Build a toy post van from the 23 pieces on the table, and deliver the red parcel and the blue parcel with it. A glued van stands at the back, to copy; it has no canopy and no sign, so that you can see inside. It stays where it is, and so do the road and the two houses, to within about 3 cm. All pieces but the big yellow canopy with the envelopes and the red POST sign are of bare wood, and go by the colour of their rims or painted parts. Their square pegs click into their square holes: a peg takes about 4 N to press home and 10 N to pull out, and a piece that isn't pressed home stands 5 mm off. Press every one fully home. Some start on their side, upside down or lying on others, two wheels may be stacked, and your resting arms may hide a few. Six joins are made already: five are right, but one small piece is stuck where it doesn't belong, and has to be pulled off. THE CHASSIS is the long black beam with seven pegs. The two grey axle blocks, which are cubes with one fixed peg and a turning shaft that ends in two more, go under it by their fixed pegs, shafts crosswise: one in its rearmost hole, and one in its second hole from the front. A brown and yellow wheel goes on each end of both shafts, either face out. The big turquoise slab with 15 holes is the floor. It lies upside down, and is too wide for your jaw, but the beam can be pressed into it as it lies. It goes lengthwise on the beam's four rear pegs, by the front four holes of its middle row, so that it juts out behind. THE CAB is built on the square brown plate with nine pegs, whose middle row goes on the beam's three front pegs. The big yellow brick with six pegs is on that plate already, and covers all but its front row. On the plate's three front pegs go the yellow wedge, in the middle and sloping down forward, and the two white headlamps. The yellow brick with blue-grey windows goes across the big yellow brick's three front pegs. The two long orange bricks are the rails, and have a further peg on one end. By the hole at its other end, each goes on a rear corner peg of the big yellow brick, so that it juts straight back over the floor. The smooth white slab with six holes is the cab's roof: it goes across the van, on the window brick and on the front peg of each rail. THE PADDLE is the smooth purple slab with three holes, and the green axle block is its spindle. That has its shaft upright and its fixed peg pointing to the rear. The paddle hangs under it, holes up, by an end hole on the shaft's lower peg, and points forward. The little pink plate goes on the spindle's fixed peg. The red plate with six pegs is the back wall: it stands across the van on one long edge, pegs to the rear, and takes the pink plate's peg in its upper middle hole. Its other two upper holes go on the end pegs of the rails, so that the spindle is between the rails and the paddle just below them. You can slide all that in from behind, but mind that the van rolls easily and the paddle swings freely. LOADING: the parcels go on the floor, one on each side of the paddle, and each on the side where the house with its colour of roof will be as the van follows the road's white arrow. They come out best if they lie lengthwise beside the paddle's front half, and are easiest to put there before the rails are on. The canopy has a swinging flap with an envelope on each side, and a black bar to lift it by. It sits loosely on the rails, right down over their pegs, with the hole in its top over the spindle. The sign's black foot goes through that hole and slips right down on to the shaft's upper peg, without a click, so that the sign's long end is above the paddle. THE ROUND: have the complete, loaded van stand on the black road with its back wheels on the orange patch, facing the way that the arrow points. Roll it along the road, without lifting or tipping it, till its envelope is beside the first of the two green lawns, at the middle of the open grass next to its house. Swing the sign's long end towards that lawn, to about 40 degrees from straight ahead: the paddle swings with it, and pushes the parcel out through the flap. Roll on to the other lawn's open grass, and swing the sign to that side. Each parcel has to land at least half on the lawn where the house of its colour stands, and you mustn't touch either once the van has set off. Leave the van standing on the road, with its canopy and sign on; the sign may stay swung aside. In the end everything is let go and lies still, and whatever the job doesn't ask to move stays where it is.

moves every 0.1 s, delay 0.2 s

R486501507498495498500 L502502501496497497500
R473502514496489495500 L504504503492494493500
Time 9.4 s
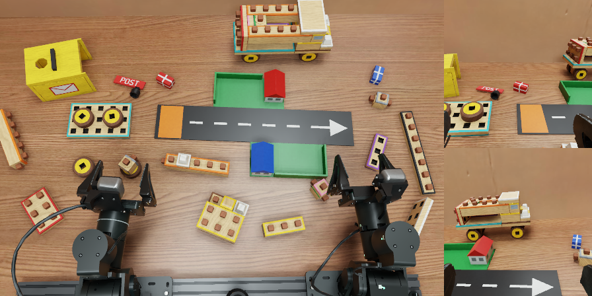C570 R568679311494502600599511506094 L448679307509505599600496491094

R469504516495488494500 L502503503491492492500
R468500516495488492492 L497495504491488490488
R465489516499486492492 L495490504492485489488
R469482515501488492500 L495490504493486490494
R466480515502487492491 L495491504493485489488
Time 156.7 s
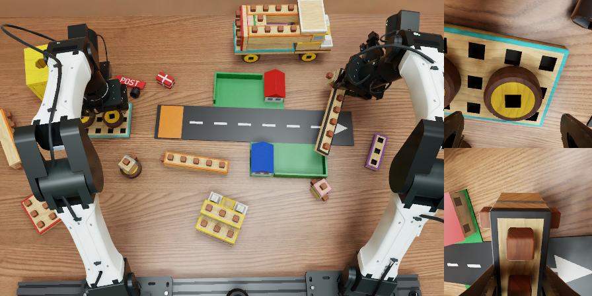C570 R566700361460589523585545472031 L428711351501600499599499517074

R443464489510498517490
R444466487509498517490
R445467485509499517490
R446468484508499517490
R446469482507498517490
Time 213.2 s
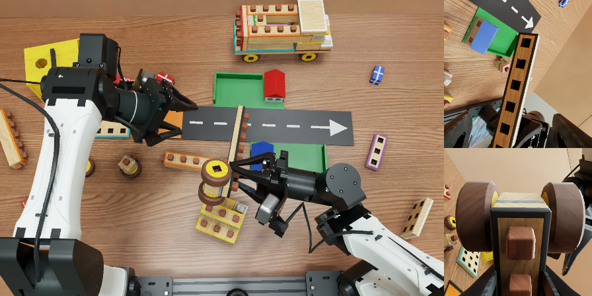C570 R502661297402492520515410541031 L483662322580558510547426548062

R505501509496505501490 L527495471498507475500
R505500508498505500490 L522495474497507478500
R505500508499504500490 L514493480497505484500
R504499506500503501490 L510493483497505486500
R502498503 L509494484498504488500
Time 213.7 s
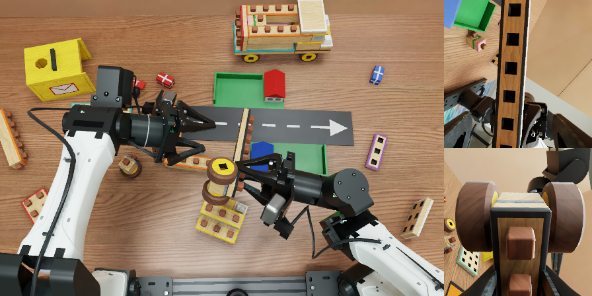C570 R503661298403493523517412545031 L492664314593537504531416545062

L509495484499505489500
L508495485498504490500
L507495487499504490500
L506496486499504490500
L506497486498504491500
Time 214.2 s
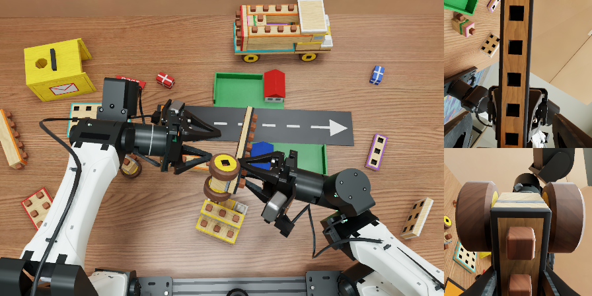C570 R503661299403492524519412544031 L495664310596527501524414544062

L505496487498504492500
L504495490498503493500
L502495492499503495500
L502495493499502496500
L501496494500502496500
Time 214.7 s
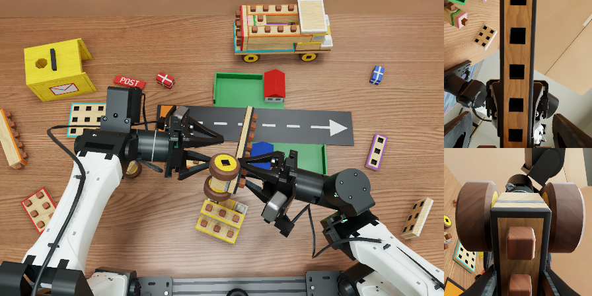C570 R503661299403492524519412544031 L496664308598522499520413545062

L501496495500502496500
L501496494500502497500
L501496496500502497500
L501498497
L500499498
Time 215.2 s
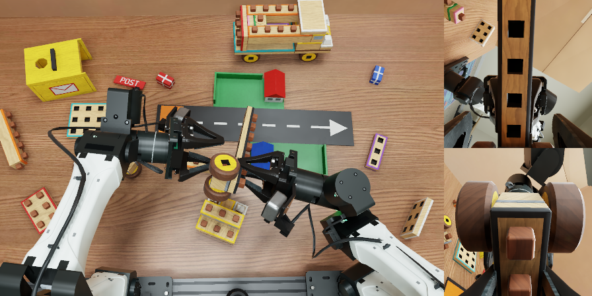C570 R503661299403492524519412544031 L496663307598519498518413545062

hold
hold
hold
hold
L508502499501499502500
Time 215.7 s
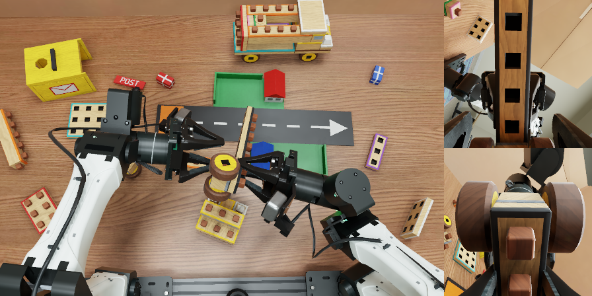C570 R503661299403492524519412544031 L496663306598518497517412545062

L514503499
L513504497497498503500
L510506499492496504500
L509508502493496504500
L509507503494496503500
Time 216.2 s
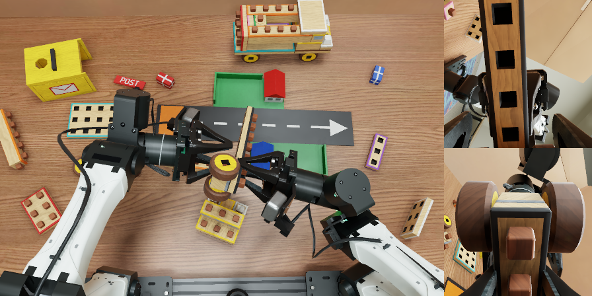C570 R503661299403492524519412544031 L501663305598517495518410540062

L508507504495496503500
L506506504495496503500
L506505504496496503500
L506505504498496503500
L506505504498496503500
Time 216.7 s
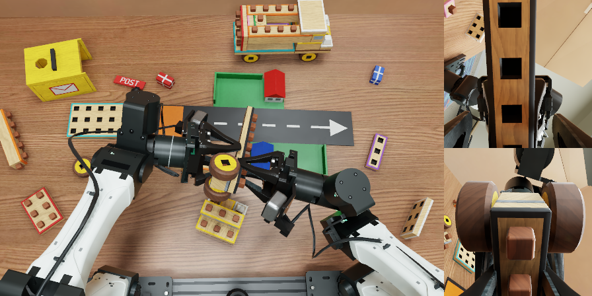C570 R503661299403492524519412544031 L504664305598518495518411542062

L504504505498496502500
L502503505498496502500
L500503504498497502500
L500503504499497502500
L500503504499497502500
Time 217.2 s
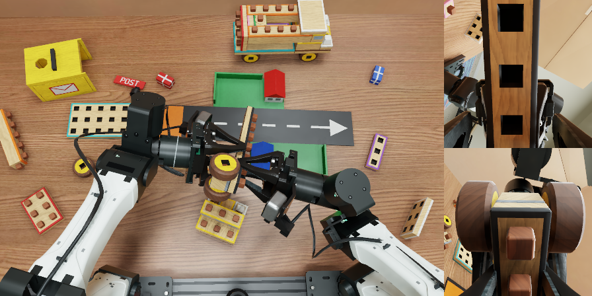C570 R503661299403492524519412544031 L506664305598518495519412543062

L500503504499497502500
L500503504500497502500
L500502503
hold
hold
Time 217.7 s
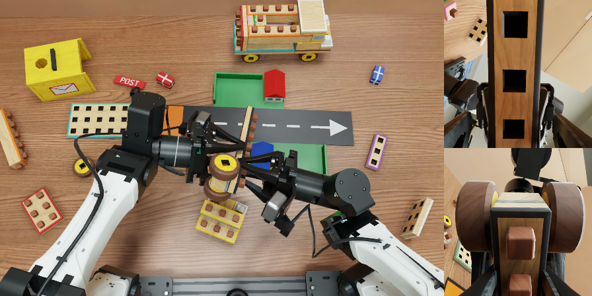C570 R503661299403492524519412544031 L506665306598520497519413545062

hold
hold
hold
L500499499500500500460
L500500499500500500460
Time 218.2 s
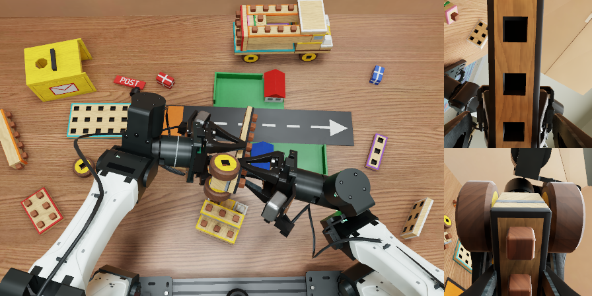C570 R503661299403492524519412544031 L506665306598521498519412544062

L500500500500500500476
L500500500499501500487
L500500500499501500487
L500500500499500500487
hold
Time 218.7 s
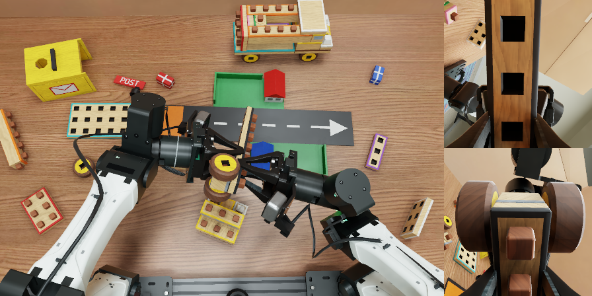C570 R503661299403492524518412544031 L506665306598521499519412544031

hold
hold
hold
R500499500500501500524
R500499500500501500523
R500499500500501500515
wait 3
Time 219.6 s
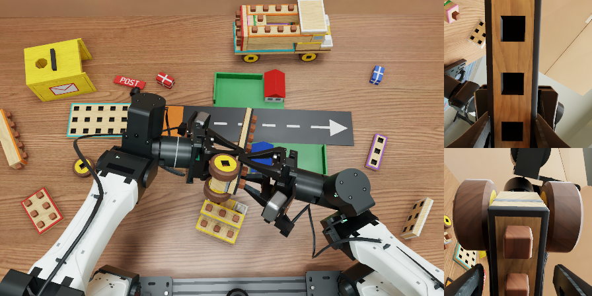C570 R503661299403492525519412544053 L506665305598521498519413545031

R502500500
R505501499
R509502497
R513504495500499499500
R523507490499497499500 L492504506508499502490
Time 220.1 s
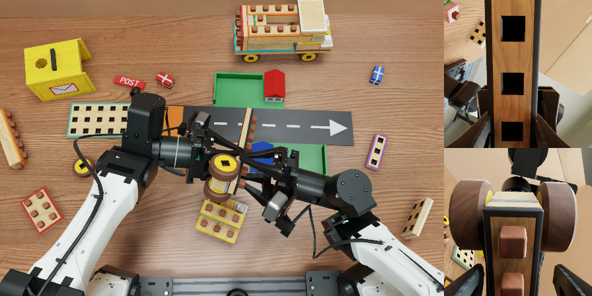C570 R505660299404491527520412543053 L506665305598521498519413545031

R532508485499495499500 L484509511516497505490
R523508485499494499500 L477513515523496509490
R509507486498493499500 L473513521529496511490
R500506489497493499500 L472511523532497512490
R499504493498496499500 L472510526534499513490
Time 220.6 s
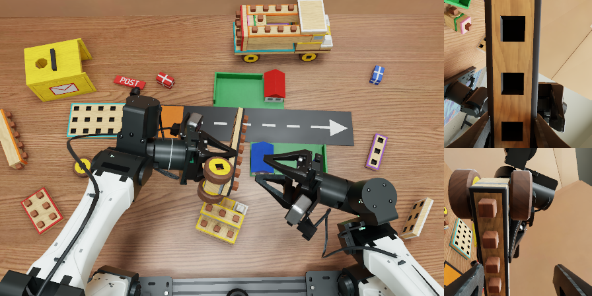C570 R514661297404491527520411541053 L500671307596528504525411538031

R500503495498497500500 L470511525533500515490
R500503496498497500500 L469512525532501516490
R500504497 L468512525532503517490
R499504499 L468512525531505518490
R500503500 L467513525530506519490
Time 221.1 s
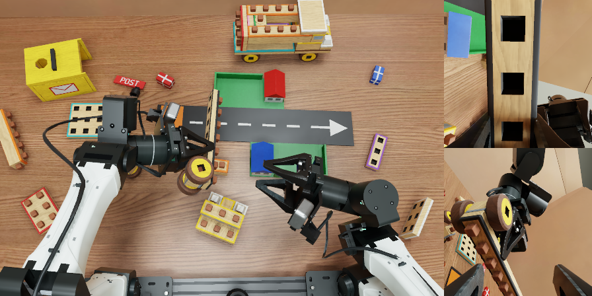C570 R514661296403491524519412543053 L489677315590540516539409509031

L466513525529507520490
L465513525528509521490
L464514525526510521490
L464514525525511521490
L464515524524512522490
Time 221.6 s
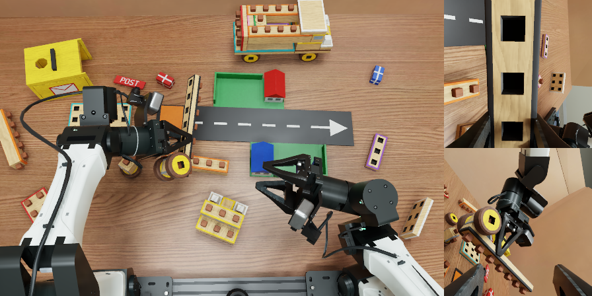C570 R514662295403491523518412544053 L477683323581554524558421482031

L464514523522514522490
L463515522521515522490
L463515522520516522490
L463516521518517523490
L464516520517518522490
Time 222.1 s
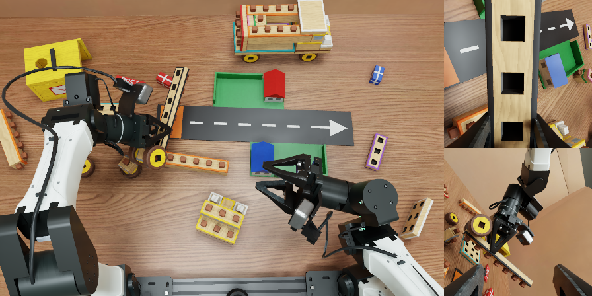C570 R514662295403491523518412544053 L464690332570566527570444456031

L464516520516519522490
L464516519514520522490
L464516518513520521490
L465516517511521521490
L465517516510522520490
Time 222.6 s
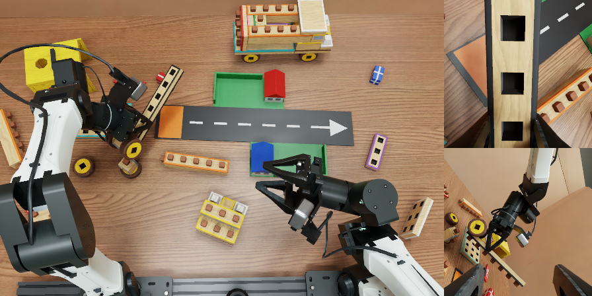C570 R514662295403491523518412544053 L452697339558578525569470434031

L466517515509524520490
L466517514508524519490
L468517513506525518490
L469516512505525517490
L470517511504526516490
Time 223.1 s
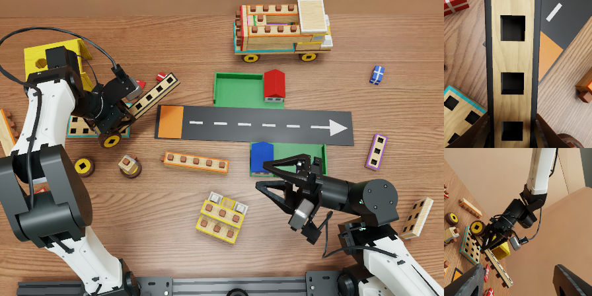C570 R514662295403491523518412544053 L442704345546587518553490416031

L471516509503526515490
L477512506503520511490
L479510504502518510490
L481509503501517509490
L482509504501517508490
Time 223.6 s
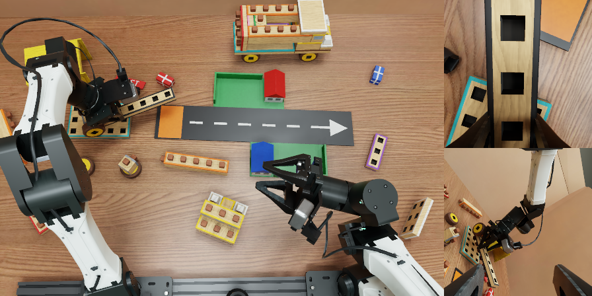C570 R514662295403491523518412544053 L434710349535593509527499404031

L485508502500513506490
L486508501499512505490
L486506501499511505490
L486507502499512505490
L486508501499512505490
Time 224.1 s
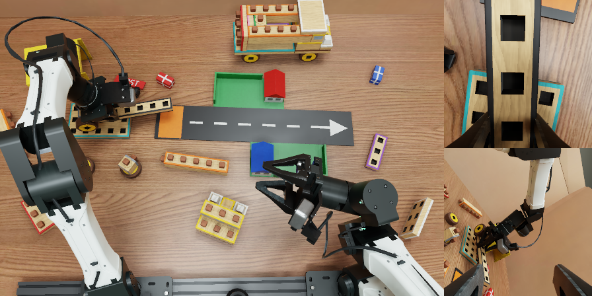C570 R514662295403491523518412544053 L431713350531595504512500401031

L486508501499511505490
L489506499499508504490
L491503498499505503490
L492501498499503502490
L493501498
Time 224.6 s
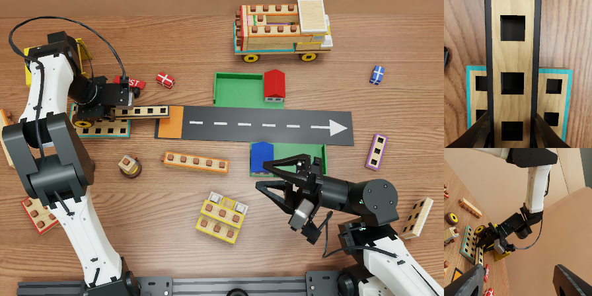C570 R514662295403491523518412544053 L429715351528596501501500400031

L493502499
L493502498
L494502499
L496501499
L498500500
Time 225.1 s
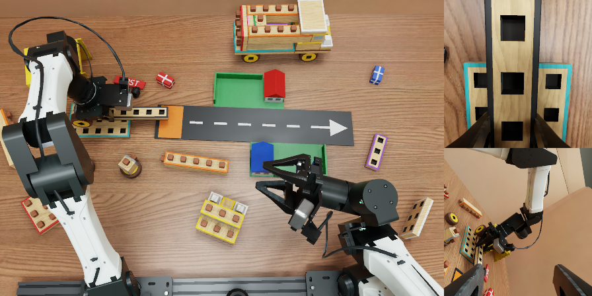C570 R514662295403491523518412544053 L428715351527596500500500400031

hold
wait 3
L498503498
L497505497
L497505496
L499505496
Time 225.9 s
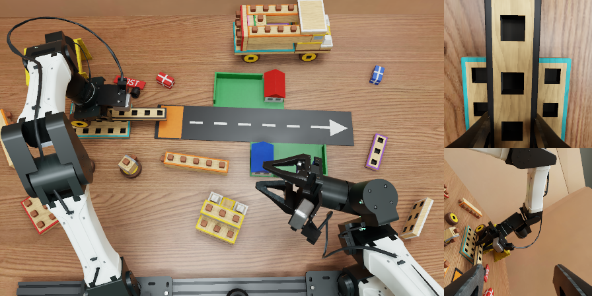C570 R514662295403491523518412544053 L427715351526596499500500400031

L501506496
L502507496
L502507496
L502507496
L502507496
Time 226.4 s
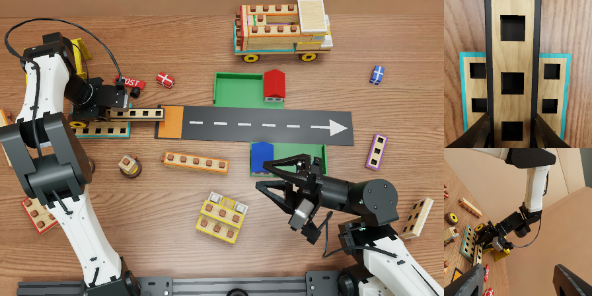C570 R514662296403491523518412544053 L426716350527596499500499400031

L502507496
L502506497
L501506497
L501508496
L501510495
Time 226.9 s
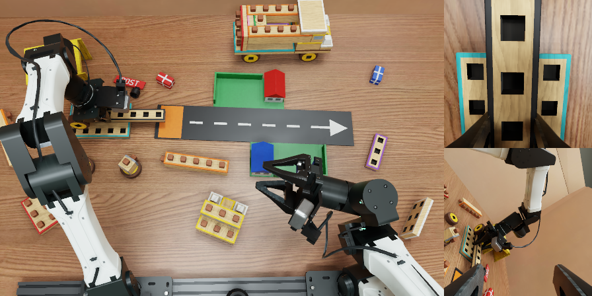C570 R514662296403491523518412544053 L426716350527596499500499400031

L501511494497500500490
L501509494
L501507495
L500507496
L500507496
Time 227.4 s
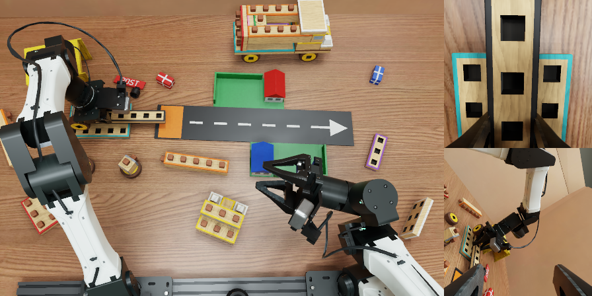C570 R514662296403491523518412544053 L426717350526596499500499400031

L500507496
L501507496
L501507495
L501507495
L500505496
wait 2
L499515493496500500490
L499529487493500501490
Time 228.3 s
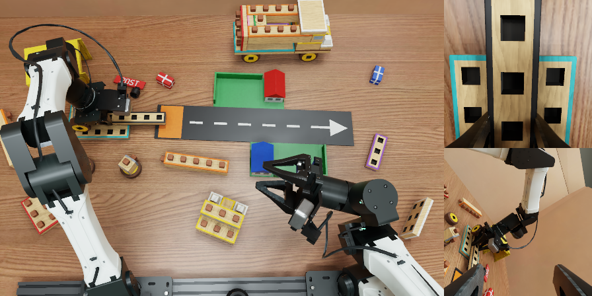C570 R514662296403491523518412544053 L426719350526596499500499400031

L499542481489500501490
L500542480488500500490
L499552474484500500490
L499563468480500501490
L498574463477500501490
L498570464478500502490
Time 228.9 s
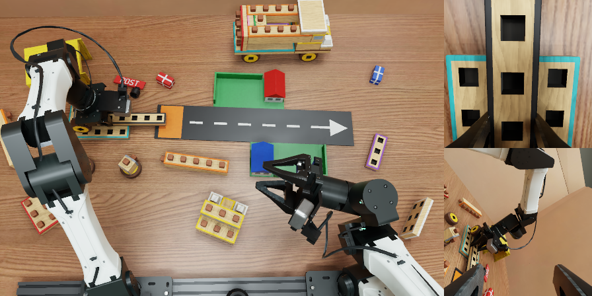C570 R514662296403491523518412544053 L426720350527596499500499400031

L498569464478501502490
L498569464479501502490
L498569464479501502490
L498569463479501502490
L498569463479501502490
L498569463479501502490
L498569463478501502490
L498569463479501502490
L498569464479501502490
L498569463478501502490
L498569463479501502490
L498569464479501502490
L500500500500500500490
hold
L500508497
L500508497
L500506498
L500502499499500500490
L500500501
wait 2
L499501502
L499501502
L499500502
L499501502
L499501502
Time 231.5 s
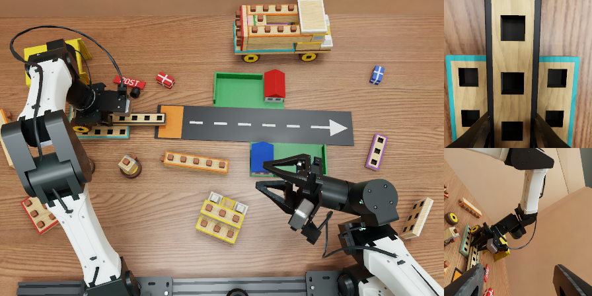C570 R514662296403491523518412544053 L426720350527596498500498400031

hold
hold
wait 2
R500500500492500501500
R500500500484499502500
R501498500478499503500 L499494503
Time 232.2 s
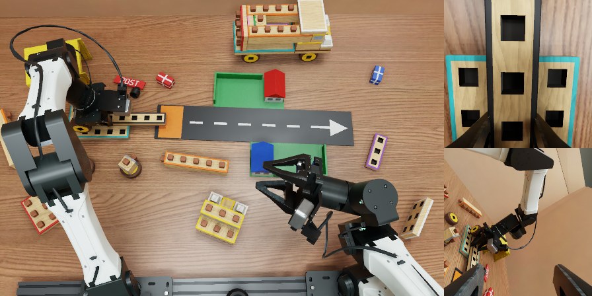C570 R514662296403492523518413545053 L426720350527596498500498400031

R501494499475499504500 L499487504
R501491500475499505500 L502483504506500500490
R501487501475499505500 L505480504512500499490
R501486502475499505506 L512472499518501497490
R501484501475499506506 L518464498523501495490
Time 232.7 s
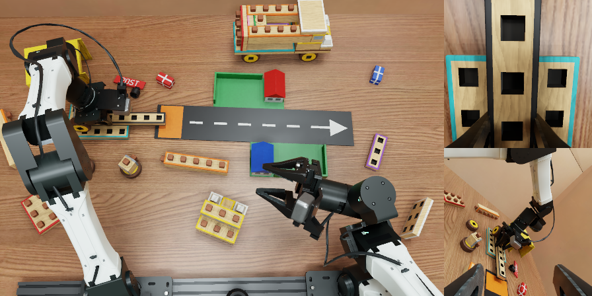C570 R514666295403498524519433572053 L426720350527596498499498400031

R501484501476499506505 L525458495526503492490
R501485500475498506500 L533453493527504489490
R501485500475498506500 L538447491529506487490
R501485499475498506500 L542442492530507486490
R501485498475497505500 L545441490530509485490
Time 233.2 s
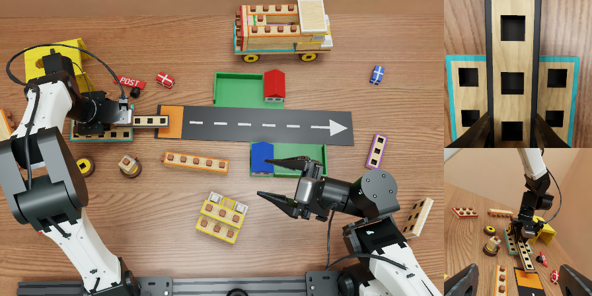C570 R515666296403503526523462590060 L431716346531592523500524403031

R500485497475497505500 L548442488530510485490
R499484497484497505500 L539452492523509488490
R499483496484497505500 L541454490522510487490
R500485496482497505500 L542453489524511487490
R500484497486497504500 L538457487520510488490
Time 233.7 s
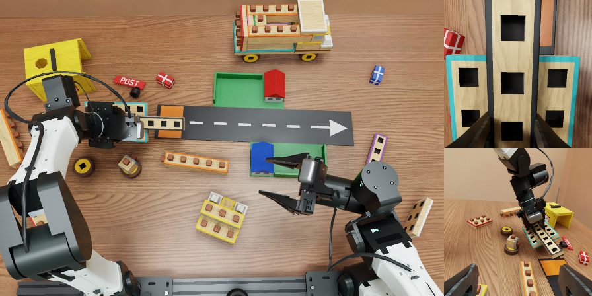C570 R516666296403507525525492597060 L442706342542579544497550413031

R500484496485496505500 L541453486520511487490
R500484496483496505500 L543452485522512486490
R499486496485496504500 L539456485519511487490
R499486496483496504500 L541455482520512486490
R499487497482496504500 L543454481521513486490
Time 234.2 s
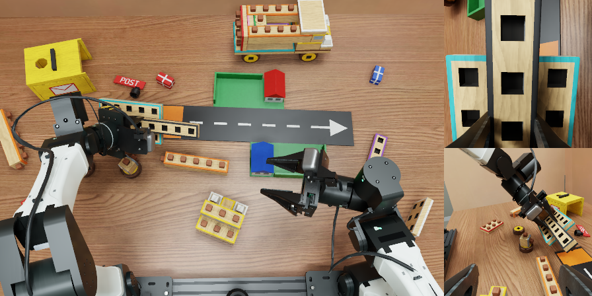C570 R517665296403508523524515596060 L453699336554565553495566425031

R500487497484497504500 L540458480518512487490
R500487497483497504500 L542457478518514487490
R500486497482497504500 L543457476519515486490
R499485497485496504500 L539461476516514487490
R499486497484496505500 L540460473515515487490
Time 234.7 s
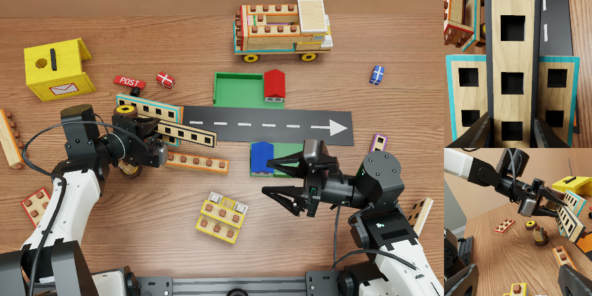C570 R517665296403511521524538589060 L464691332565547559495580441031

R499487497482496505500 L541459472517517487490
R499487497484496504500 L536462474515515489490
R499486497483496504500 L537463471514517489490
R500486497481496504500 L539463470516518488490
R500486497484497504500 L534466472514516490490
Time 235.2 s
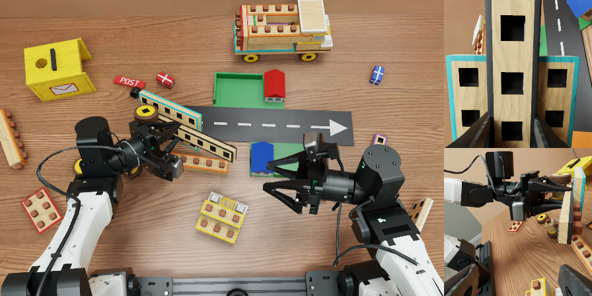C570 R517665296402512518521558579060 L476683327577530556497589455031

R499486496484497505500 L534468469512517490490
R499486496481496505500 L536466468515518490490
R499486497484496504500 L530468471513516492490
R499486497484496504500 L527474471510516493490
R499486497486497504500 L524476473510515493490
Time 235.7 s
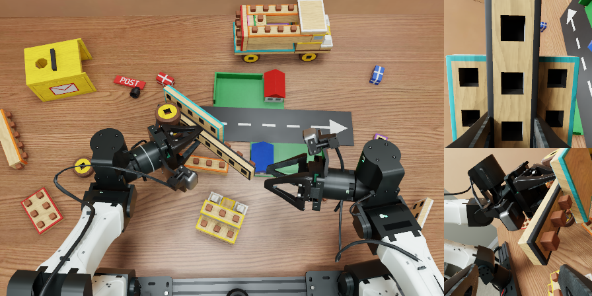C570 R517665296402513515519577561060 L489674320588512546501597474031

R499486497486497504500 L525476474511515493490
R499487497489497504500 L518484477506512495490
R499486497491497504500 L515485479505511496490
R499486497491497503500 L514483480507510497490
R500487498492496503500 L514482481508511497490
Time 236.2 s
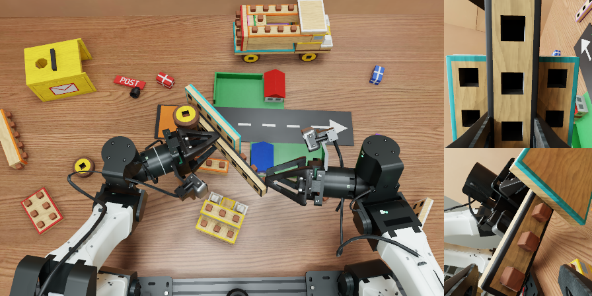C570 R517665296402512512517587546060 L496670316594502535504599483031

R500487498494496503500 L512482482508510497490
R499486497495497503500 L510482483508509497490
R499486497496497503500 L510481483508508497490
R499486497495497503500 L510481484508508497490
R499486497496497503500 L509482485508508497490
